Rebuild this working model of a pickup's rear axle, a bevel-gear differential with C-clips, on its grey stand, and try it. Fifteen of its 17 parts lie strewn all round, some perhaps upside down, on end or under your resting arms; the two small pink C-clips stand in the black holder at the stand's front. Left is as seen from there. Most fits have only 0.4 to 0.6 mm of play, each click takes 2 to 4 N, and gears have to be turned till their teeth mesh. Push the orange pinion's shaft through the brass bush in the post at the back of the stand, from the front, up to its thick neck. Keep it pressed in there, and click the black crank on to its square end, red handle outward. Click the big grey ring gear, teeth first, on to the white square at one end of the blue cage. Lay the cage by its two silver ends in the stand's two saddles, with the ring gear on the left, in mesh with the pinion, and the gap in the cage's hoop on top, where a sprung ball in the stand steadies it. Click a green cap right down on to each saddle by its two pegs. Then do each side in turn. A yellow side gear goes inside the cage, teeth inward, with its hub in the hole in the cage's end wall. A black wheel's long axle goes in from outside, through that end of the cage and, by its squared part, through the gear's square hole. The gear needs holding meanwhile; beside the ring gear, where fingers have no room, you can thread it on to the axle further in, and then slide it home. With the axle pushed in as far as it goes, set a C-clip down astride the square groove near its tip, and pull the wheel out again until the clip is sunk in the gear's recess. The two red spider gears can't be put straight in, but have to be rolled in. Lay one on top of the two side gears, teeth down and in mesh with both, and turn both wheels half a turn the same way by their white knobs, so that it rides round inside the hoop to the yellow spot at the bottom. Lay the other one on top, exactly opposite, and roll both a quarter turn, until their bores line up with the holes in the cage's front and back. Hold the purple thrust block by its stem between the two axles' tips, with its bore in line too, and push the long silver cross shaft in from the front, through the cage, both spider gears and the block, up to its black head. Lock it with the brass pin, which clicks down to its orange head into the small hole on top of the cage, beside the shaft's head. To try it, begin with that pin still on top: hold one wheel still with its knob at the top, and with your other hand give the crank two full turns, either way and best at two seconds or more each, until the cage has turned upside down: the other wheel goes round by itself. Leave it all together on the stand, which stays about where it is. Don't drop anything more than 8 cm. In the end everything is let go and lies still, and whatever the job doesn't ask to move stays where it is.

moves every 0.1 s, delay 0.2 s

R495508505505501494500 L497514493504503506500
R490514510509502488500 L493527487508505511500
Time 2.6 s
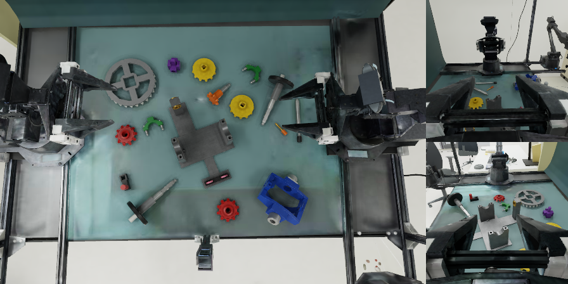C581 R540635289402517496497504600060 L456617287600496497497499400061

R490512510508502490500 L494524487507505510500
R488510511509502489500 L493527485509506511500
R486511513510501487500 L492531484510507513500
R488507510507501490500 L494524487508506510500
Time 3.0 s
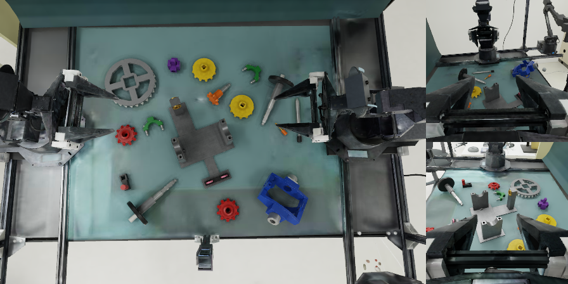C581 R538641291405531500498494600060 L454625284599509492491506401061

R487508511507501489500 L494524487509506510500
R485511513509500486500 L493528486511507512500
R483515517510499483500 L491534483512509515500
R483516517510498482500 L491535482512510516500
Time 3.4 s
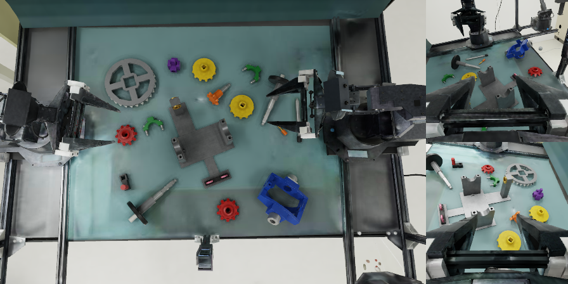C581 R534648295412547504495483598060 L451635279596524486482515403061

R482516517508498482500 L491535483512510517500
R481517516507497482500 L492534484512511517500
R481518517506496482500 L492531485512511516500
R480517518506494482500 L493528485511510516500
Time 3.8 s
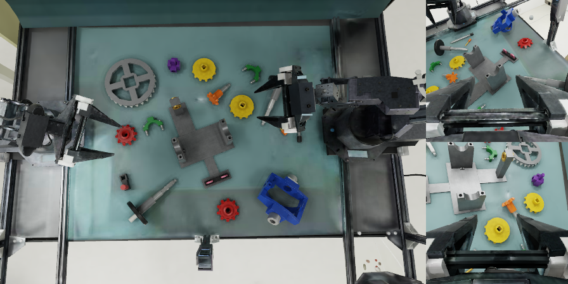C581 R529658301428569508483472594060 L447649273585548479464525410061

R480517518504493482500 L494524484510511516500
R480518518503493482500 L495523485511511516500
R480519518501492483493 L495522486510510516500
R479520519500490483493 L496520485510511515500
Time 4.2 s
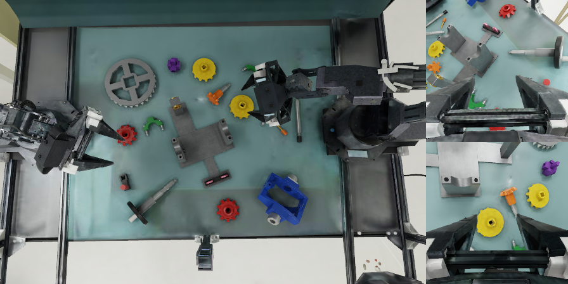C581 R523667307447585506466472590059 L444660269570568477448527419061

R478519520499489484476 L496520486510512515485
R478520520498488485480 L496520487510511515485
R478520519496486486489 L496519487510511515478
R477519519494486488500 L495519486510512515485
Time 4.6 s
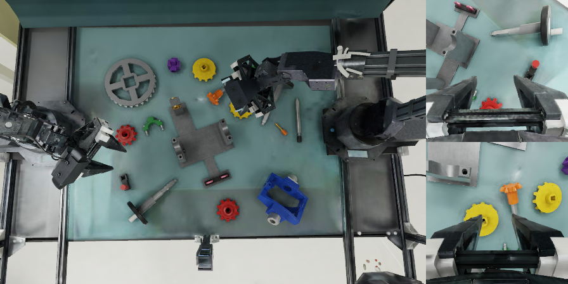C581 R518676313465594500448481583036 L442667265554581479434526429047

R477519520493485489500 L495519487510511515491
R477519520492485491500 L496518487510511515500
R484509514495491495500 L498510490506508509500
R490497507497497499500 L499510491506508509500
